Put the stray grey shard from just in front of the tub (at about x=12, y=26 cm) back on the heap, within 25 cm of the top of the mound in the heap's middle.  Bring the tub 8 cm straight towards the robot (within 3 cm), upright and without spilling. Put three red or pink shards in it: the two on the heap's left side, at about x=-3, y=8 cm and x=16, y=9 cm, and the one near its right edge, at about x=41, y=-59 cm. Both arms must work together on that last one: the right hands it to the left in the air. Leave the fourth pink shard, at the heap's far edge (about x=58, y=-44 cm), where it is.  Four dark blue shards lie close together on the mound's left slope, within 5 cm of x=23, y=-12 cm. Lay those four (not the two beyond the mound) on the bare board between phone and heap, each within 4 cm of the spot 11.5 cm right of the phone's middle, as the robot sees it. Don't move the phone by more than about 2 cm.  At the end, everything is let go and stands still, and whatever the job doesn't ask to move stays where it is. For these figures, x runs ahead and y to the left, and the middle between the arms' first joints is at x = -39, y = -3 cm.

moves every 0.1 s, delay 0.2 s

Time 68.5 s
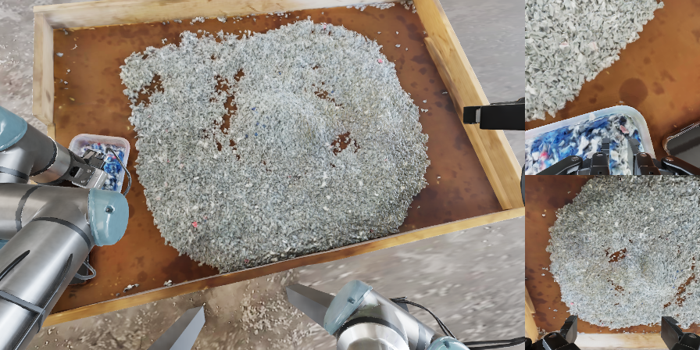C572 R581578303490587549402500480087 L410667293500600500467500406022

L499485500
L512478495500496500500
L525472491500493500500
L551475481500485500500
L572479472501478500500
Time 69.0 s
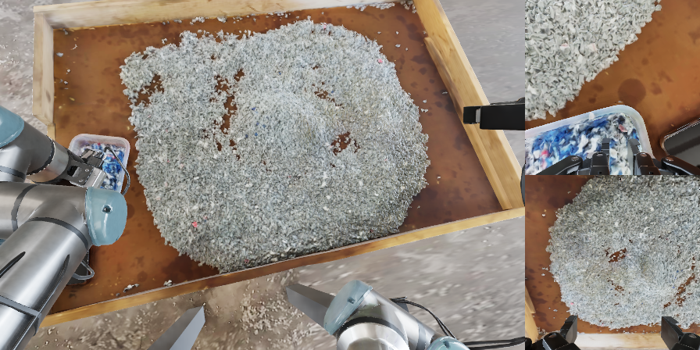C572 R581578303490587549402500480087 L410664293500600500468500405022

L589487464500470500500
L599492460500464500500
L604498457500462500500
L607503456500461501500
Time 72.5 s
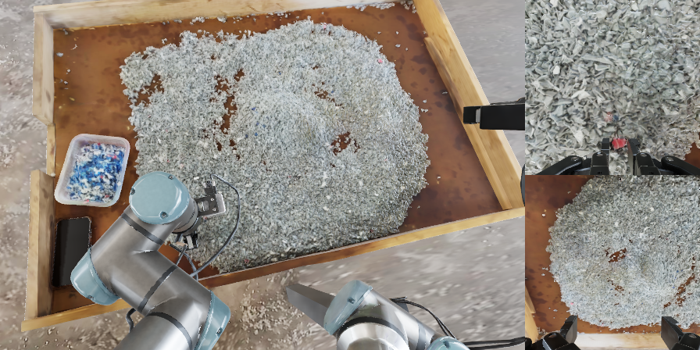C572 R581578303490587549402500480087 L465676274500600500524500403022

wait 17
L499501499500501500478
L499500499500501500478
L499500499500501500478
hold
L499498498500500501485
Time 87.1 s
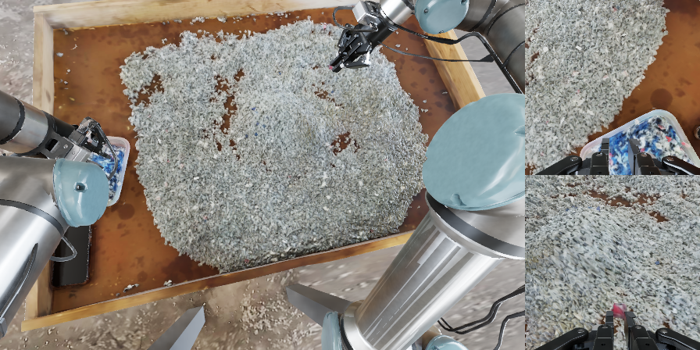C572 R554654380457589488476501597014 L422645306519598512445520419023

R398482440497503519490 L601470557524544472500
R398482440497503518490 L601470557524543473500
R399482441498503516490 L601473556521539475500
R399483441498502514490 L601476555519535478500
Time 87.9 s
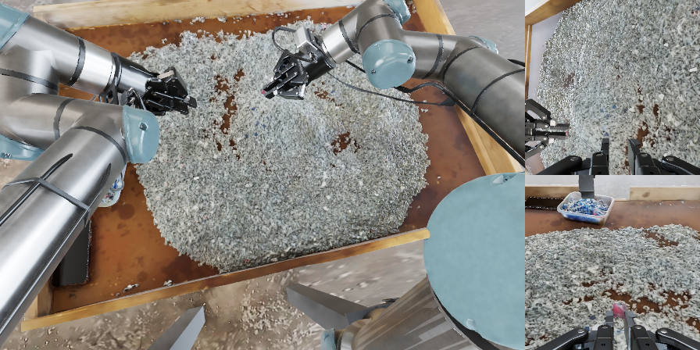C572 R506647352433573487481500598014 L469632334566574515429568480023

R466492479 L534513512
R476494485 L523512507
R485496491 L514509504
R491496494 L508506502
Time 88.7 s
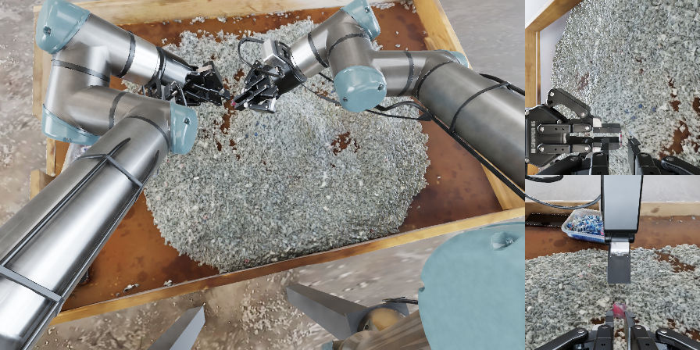C572 R491644342431571486481500598014 L484636340570570514431571487023

R499497499
R499497499
R499498499
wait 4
L502502501
L503505501
L506508501
L508512502
L509513502
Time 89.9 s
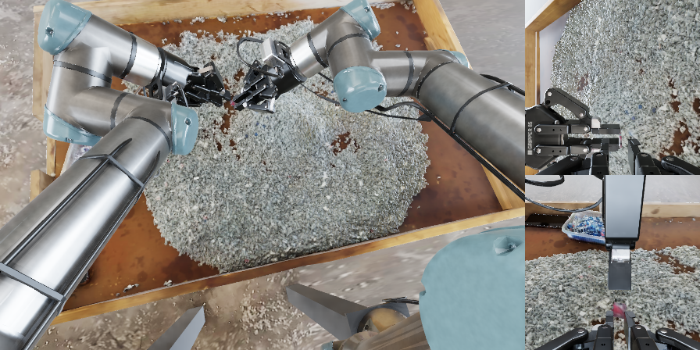C572 R490644342431571487481500598014 L485636340570571514431571487023

L510513502
L509511502
L508510502
L507507502
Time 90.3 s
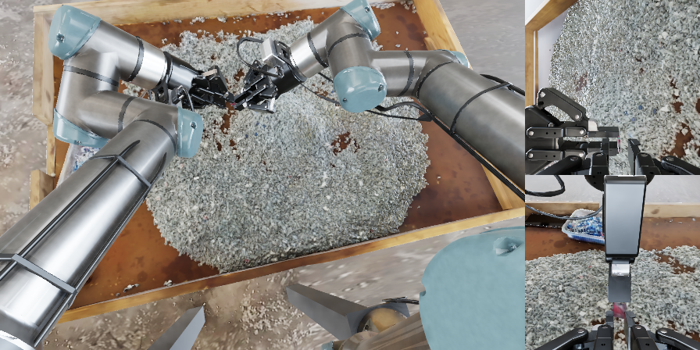C572 R490644342431571487481500598014 L487639341570571514431571487023

L505506501
L504504501
L503503501
L502502500500500500477
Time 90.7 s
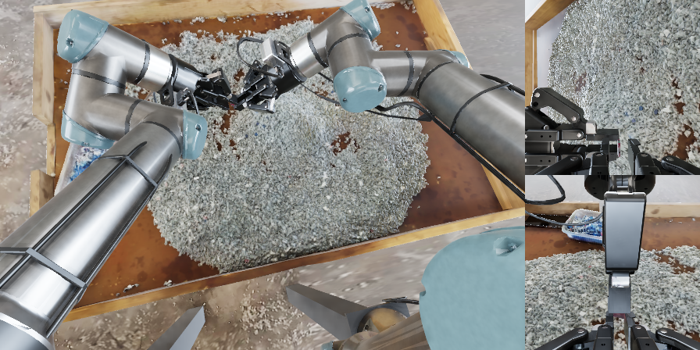C572 R490644342431571487481500598014 L488641341570571514431571487023

L501501500500500500477
L501501500500500500477
hold
L501500500500500500484
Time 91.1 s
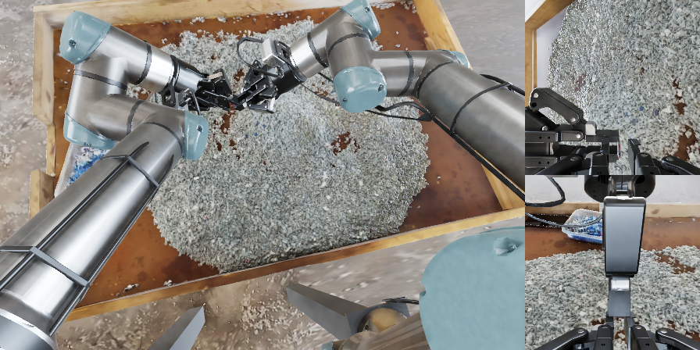C572 R490644342431571487481500598014 L489641341570571514431571487020

hold
hold
R500500500500500500520
R500500500500500500520
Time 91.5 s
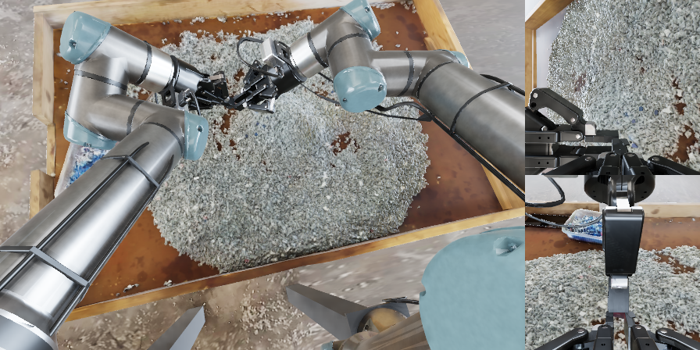C572 R490644342431571487481500598014 L489641341570571514431571487002

R500500500500500500520
R500500500500500500520
R500500500500500500518
hold
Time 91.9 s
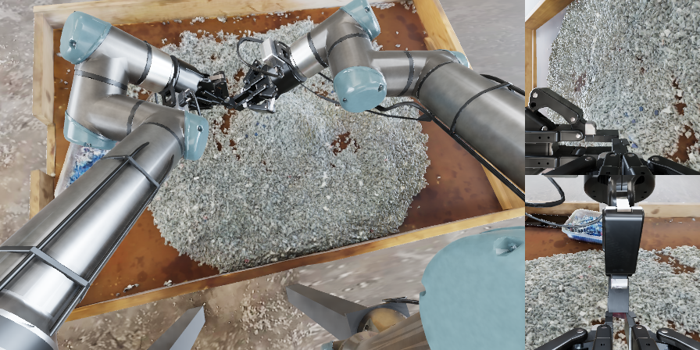C572 R490644342431571487481500598024 L489641341569571513431571487002

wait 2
R505496501 L495496500
R509491502 L490491499
R525481504 L474487493499499500498
R539471506 L460482487499498501498
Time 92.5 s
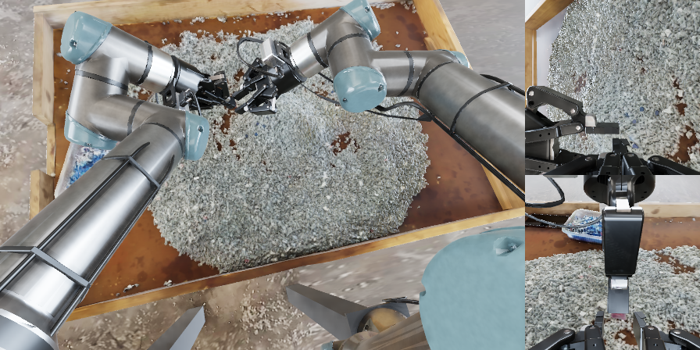C572 R491644341431571486481500598034 L489641341570571513431571487002

R562469505503497494500 L440488475496493505498
R580470503505493488500 L424497465494488509498
R595473501509487480500 L412504457490481514498
R604475499512483475500 L405509453487476517498
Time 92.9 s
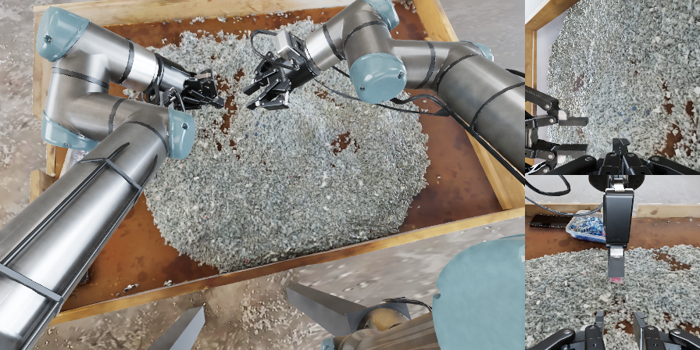C572 R497639342431571486481500598034 L483639339569571514430570485002

R609477498514479469500 L401512450484471520498
R612477498516476466500 L400514448482468523498
R613477499517475464500 L399514447481465525498
R613477499517474463500 L398514447480464526498
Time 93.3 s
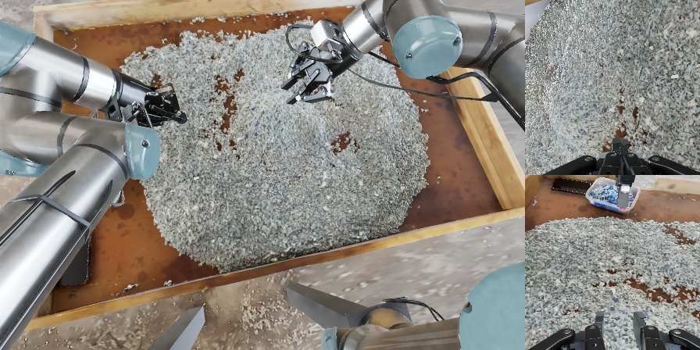C572 R519633343445582486470496595034 L462640329558580517427560468002

R612477500516476465500 L398514446480464526498
R611477500515478467500 L397514446481464526498
R599479500512482474500 L398516446482465525498
R588482499509486479500 L398518446482467524498
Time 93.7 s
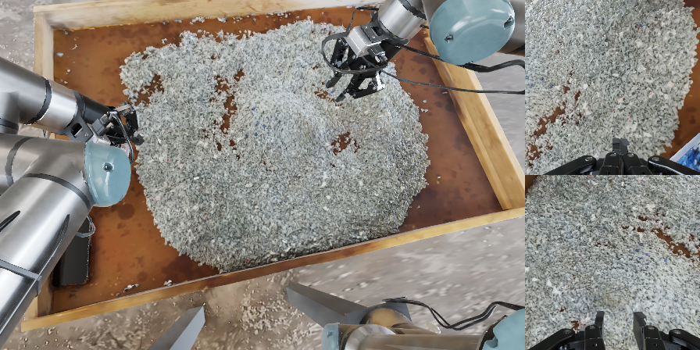C572 R546629343475596490449495586034 L438644316535592516430537439002

R568486499506491486500 L405527449484471521498
R552489499504495492500 L411535452486475518498
R536492499502498496500 L432544463490482513498
R525495499 L451551473494488508498
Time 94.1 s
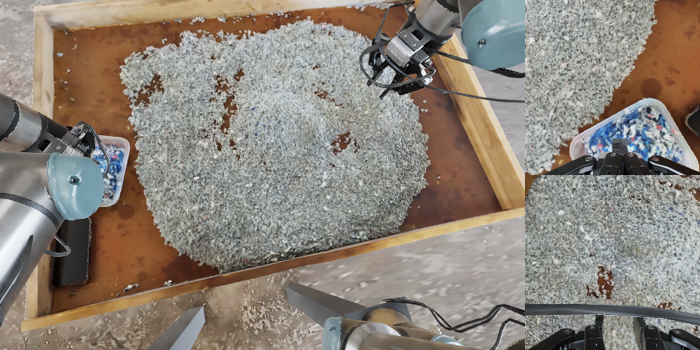C572 R571624343497600499436499577034 L411649302510599507448511415002

R515497499 L471548483496493505498
R509498500 L484542490498497502498
R505499499 L492531494
R503499500 L495522496
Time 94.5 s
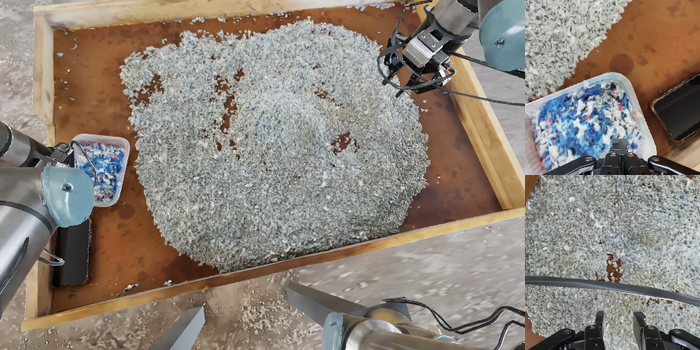C572 R577622343500600500435500576034 L398660295501600501458501409002

R502499500 L497514498
L498508498
L499505499
L499502499
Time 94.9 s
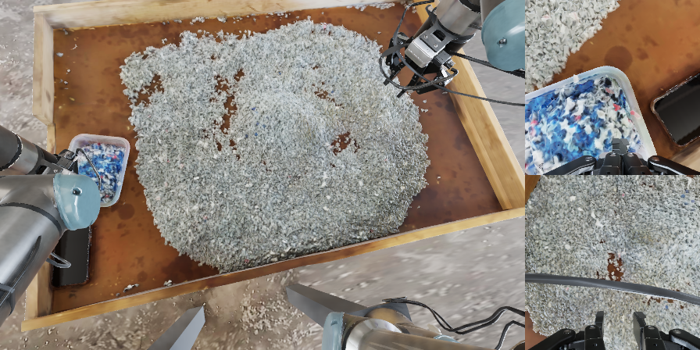C572 R578622343500600500435500576034 L397666294501600500459500409002

L499501499
hold
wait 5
L500501499500500501514
L500501499500500501514
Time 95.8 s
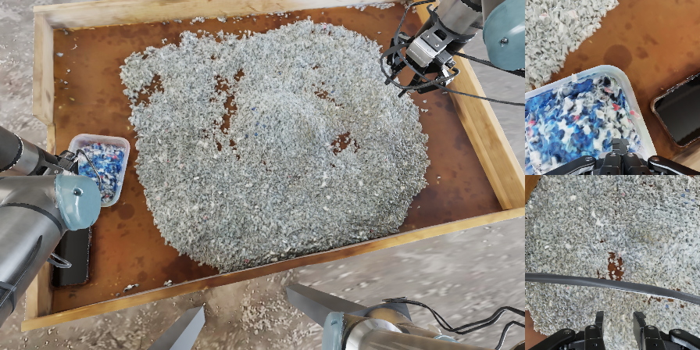C572 R578622343500600500435500576034 L397666294501600500459500409002

L500500500500500500514
L501500501500500500514
L501499501501500500510
L501499501
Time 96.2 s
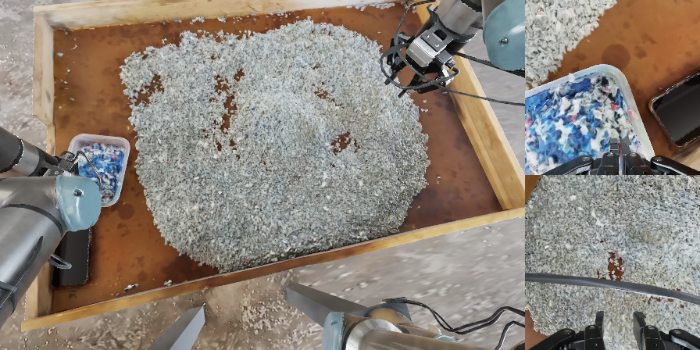C572 R578622343500600500435500576034 L396667293500600500459500409011

L501499501
L501499501
L501499502
L501499502
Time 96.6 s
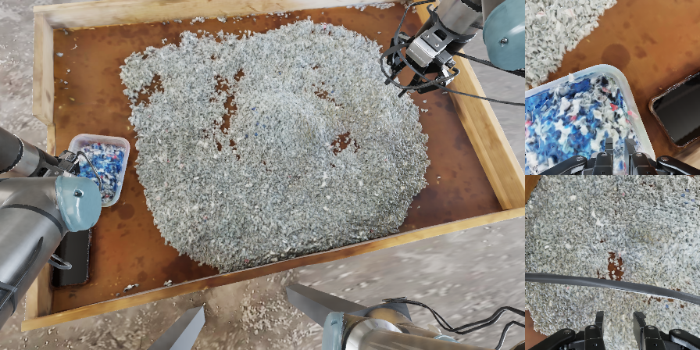C572 R578622343500600500435500576034 L396667293500600500459500409016

L501499501
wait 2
L501492501
L501486501
L513479506499498500500
L526475512500496500500
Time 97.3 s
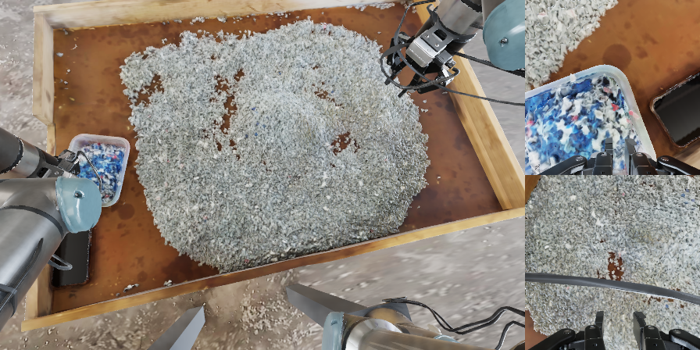C572 R578622343500600500435500576034 L396666293500600500459500409016

L549478522500491500500
L569482531500488500500
L586488537500483500500
L596492542500480500500
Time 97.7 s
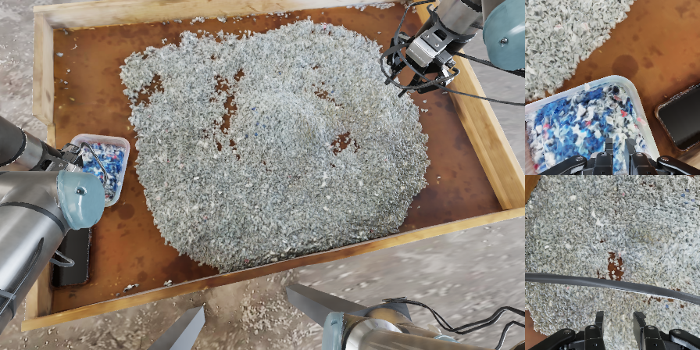C572 R578622343500600500435500576034 L402661296500600500462500408016

L602497543499477500500
L605499545500475500500
L606500545500473500500
L607500545500472500500
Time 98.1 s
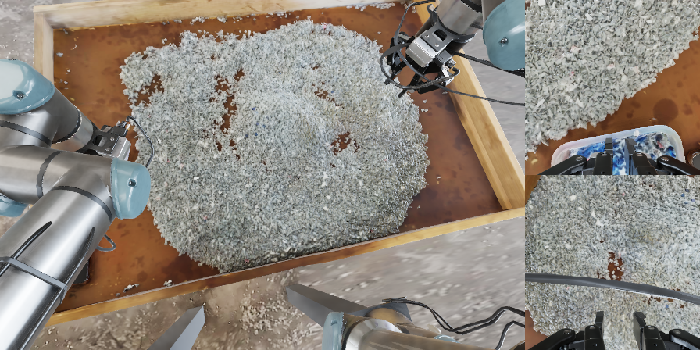C572 R578622343500600500435500576034 L421659305500600500474500403016

L607501545500471500500
L608501545499471500500
L608501545499472500500
L608502545499473500500
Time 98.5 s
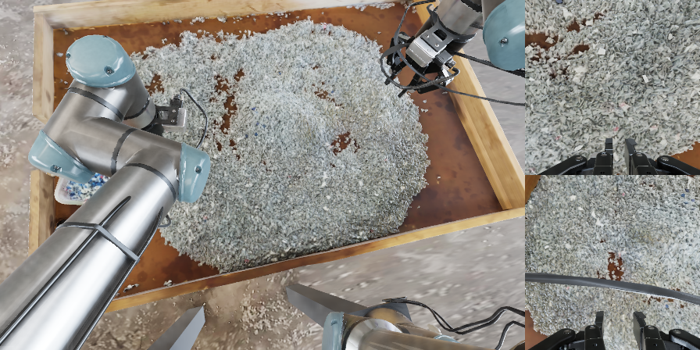C572 R578622343500600500435500576034 L446659316500600501497501400016

L606508544500475500500
L604515543500477500500
L586528536500481500500
L570539529500485500500
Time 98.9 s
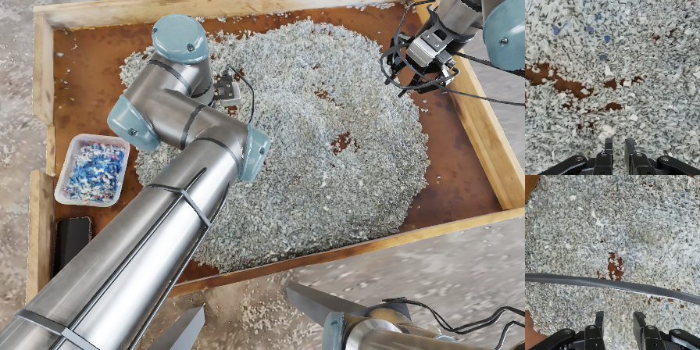C572 R578622343500600500435500576034 L474659329500600500523500403016

L546541519500489500500
L529539512500493500500
L515531506500496500500
L508523503
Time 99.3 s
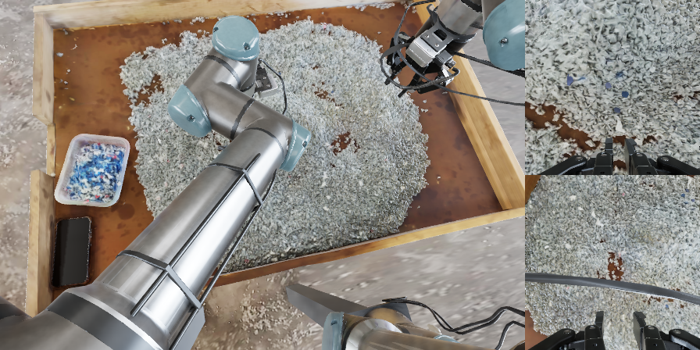C572 R578622343500600500435500576034 L491665336500600500535500406016

L504515502
L502510501
L501507500
L500505500
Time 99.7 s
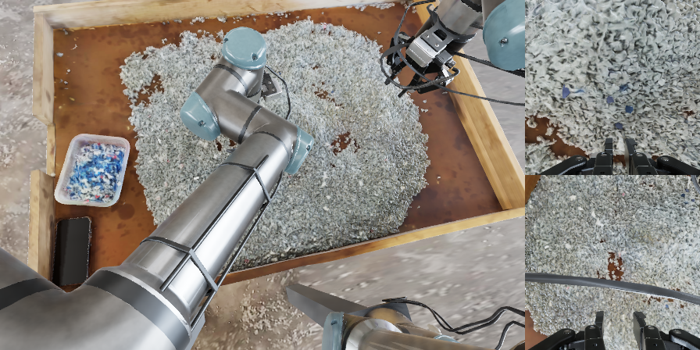C572 R578622343500600500435500576034 L495672338500600501538501408016

L500503500
L500503500
L500502500
L500502500
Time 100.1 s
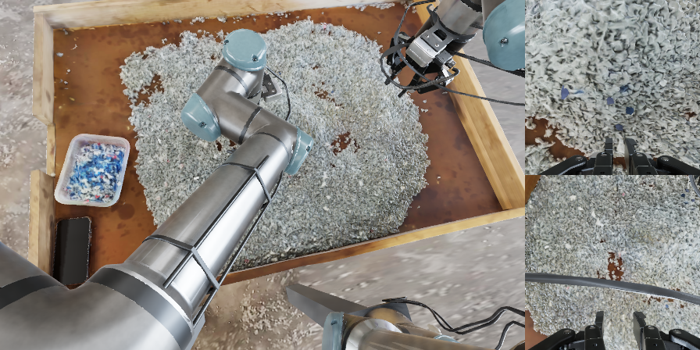C572 R578622343500600500435500576034 L495673338500600501538501408016

L500502500
L500502500
L500502500
L500502500
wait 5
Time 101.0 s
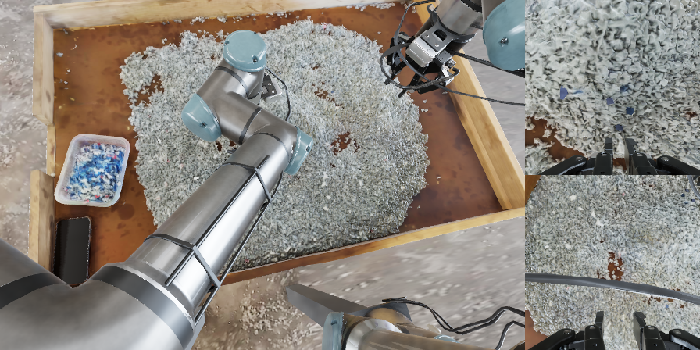C572 R578622343500600500435500576034 L495674338500600500538500408016

L501503500
L502506500
L502510500
L503514500
L503515500
L503515500499501500500
L502513500
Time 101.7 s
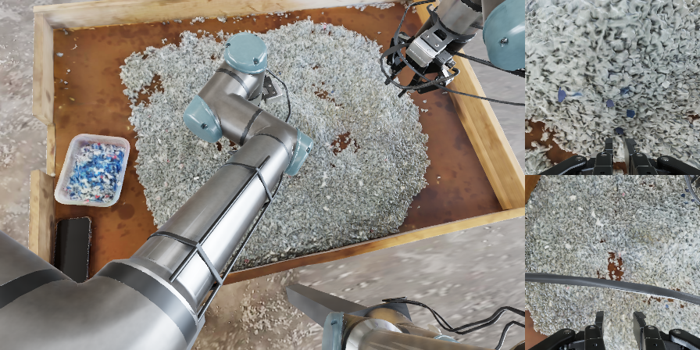C572 R578622343500600500435500576034 L496676338500600500538500408016

L502511500
L501508500
L501506500
L501504500
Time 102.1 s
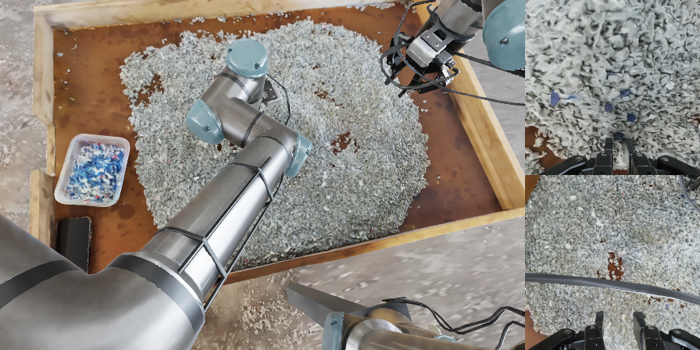C572 R578622343500600500435500576034 L496679338500600500538500407016

L500503500
L500503500
L500503500
L500502499
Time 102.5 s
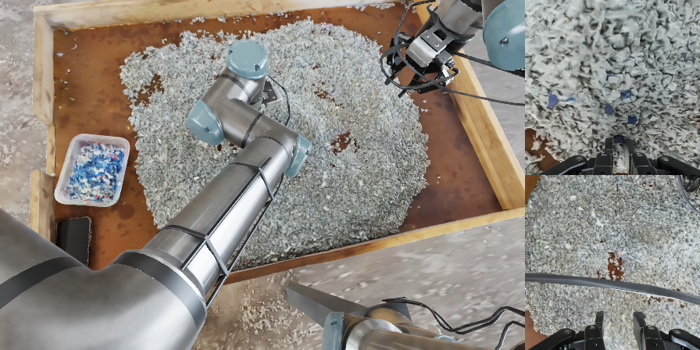C572 R578622343500600500435500576034 L496680338500600500538500407016

hold
hold
hold
hold
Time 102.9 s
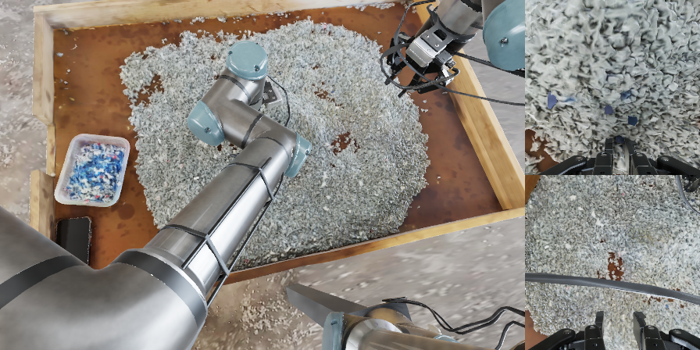C572 R578622343500600500435500576034 L496680338500600500537500407016

hold
L500501500
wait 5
L500501499500500500484
L500500499500500500484
L500500499500500500484
hold
L499498499500500500490
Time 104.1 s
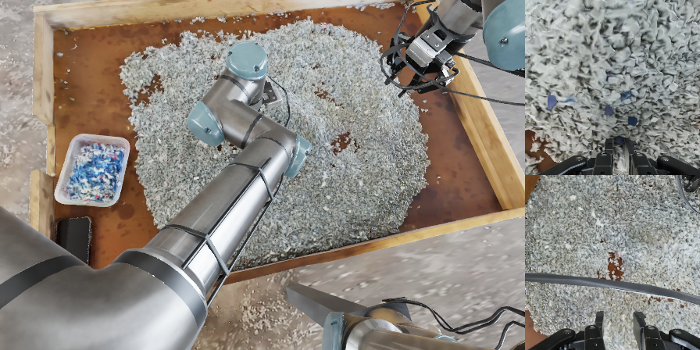C572 R578622343500600500435500576034 L496681338500600500537500407016

L498495500500500500492
L498495500500500500492
L499495500500500500492
L499495501
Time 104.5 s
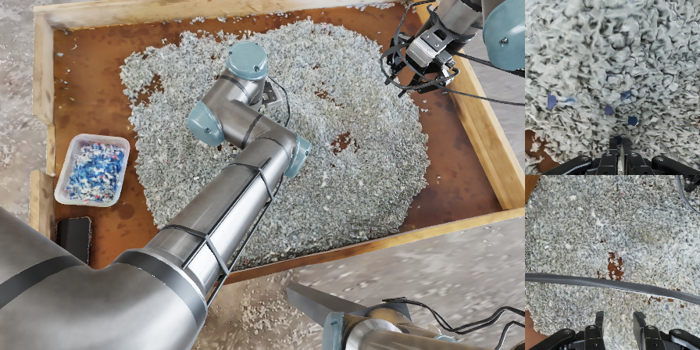C572 R578622343500600500435500576034 L496681338500600500537500407008

L499495501
L499495501
L500495502
L500495502
L500496502
L500496502
L500496501
L500496501
L500496501
L500496501
L500496501
L500496501
L500497501
L499498501
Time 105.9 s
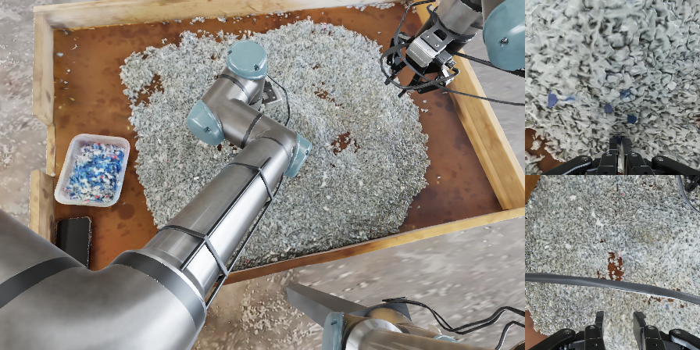C572 R578622343500600500435500576034 L496680338500600499537500407008

hold
hold
hold
hold
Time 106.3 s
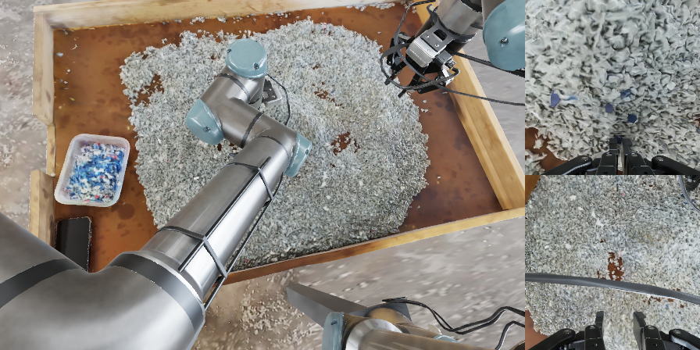C572 R578622343500600500435500576034 L496679338500600500537500407008

L500494500
L500487500
L492475491
L484466483
L466467464
L451471447
L437480433
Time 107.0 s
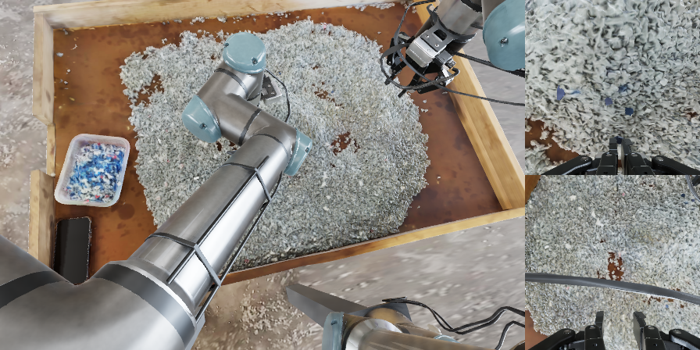C572 R578622343500600500435500576034 L494674337500600500537500407008

L429488424
L424494419500501500492
L422498416
L421501415
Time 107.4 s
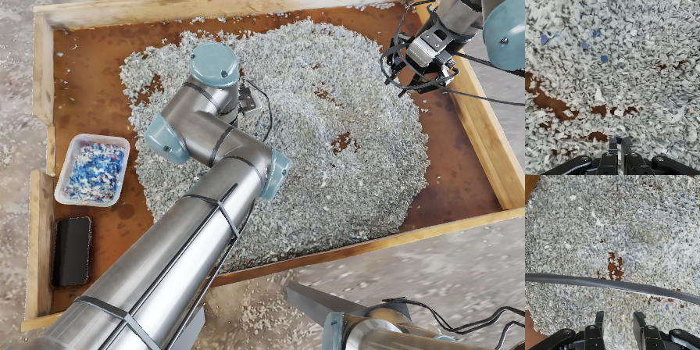C572 R578622343500600500435500576034 L483668325500600500537500407008

L421502415
L421502415
L421502415
L421502414500501500492
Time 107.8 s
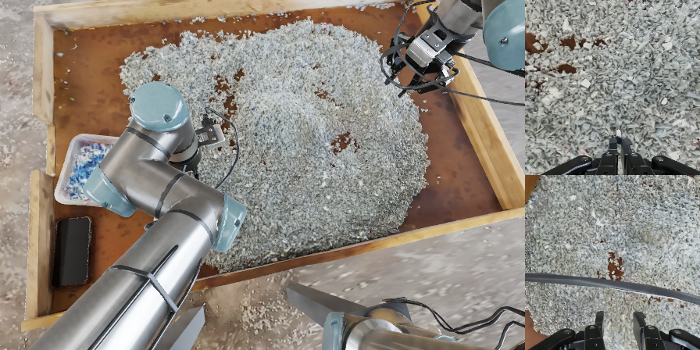C572 R578622343500600500435500576034 L464667305500600500537500407008

L421503414
L422508416
L424513418
L438523432
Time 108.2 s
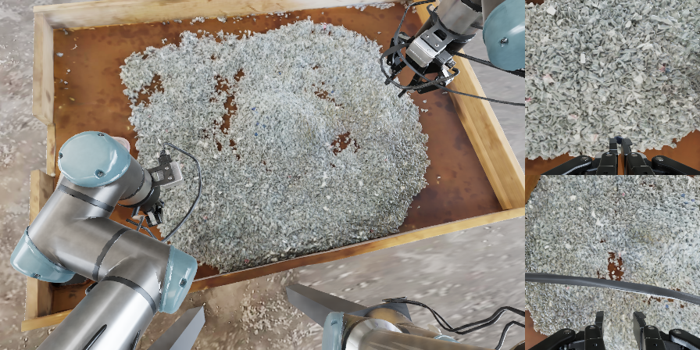C572 R578622343500600500435500576034 L443667281500600500536500407008

L451531446
L469532464
L481531478
L490524488
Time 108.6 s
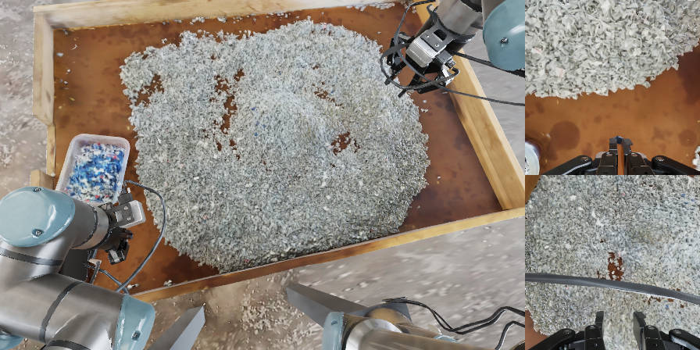C572 R578622343500600500435500576034 L428671265500600500536500407008

L495519493
L498513496499501500514
L500508498499501500508
L500505499500501500508
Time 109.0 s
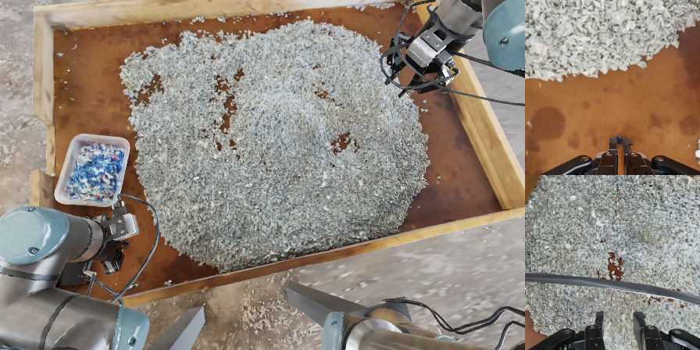C572 R578622343500600500435500576034 L424677261500600500536500407008

L500503499500500500508
L500502499500500500507
L500502499
L500502499
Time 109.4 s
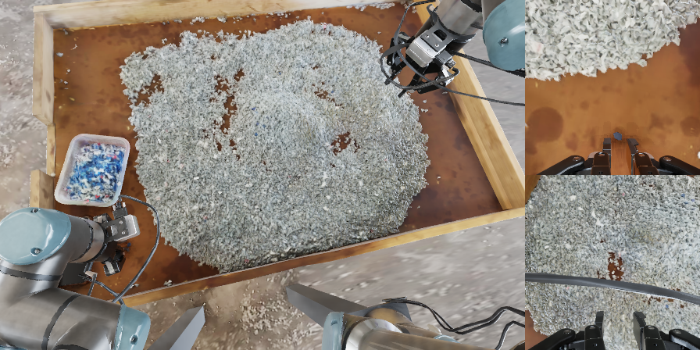C572 R578622343500600500435500576034 L424678261500600500536500407017

L500502499
L500502499
L500502499
L500502499
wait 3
